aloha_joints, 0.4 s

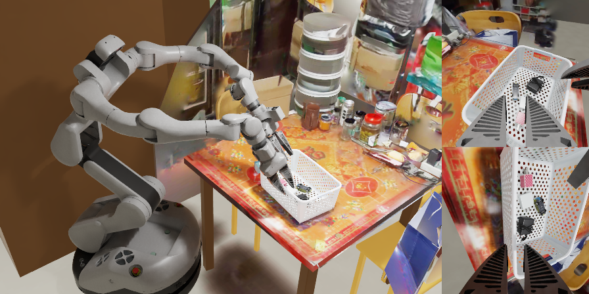R joints 33 -18 -80 -46 -23 17 60, 780 -68 134, 46 17 -87, 58 69 44, 33. L joints -33 42 82 -89 -118 41 47, 739 101 170, 66 -14 -74, -21 -98 0, 39. Camera 987 -1404 1236, -28 78 -56, 94 34 0
[-0.575, 0.735, 1.427, -1.552, -2.057, 0.714, 0.828, 0.32, 0.571, -0.312, -1.400, -0.800, -0.407, 0.288, 1.050, 0.27]

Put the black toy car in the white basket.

[-0.575, 0.735, 1.427, -1.552, -2.057, 0.714, 0.828, 0.33, 0.587, -0.444, -1.360, -1.054, -0.377, 0.192, 1.158, 0.31]
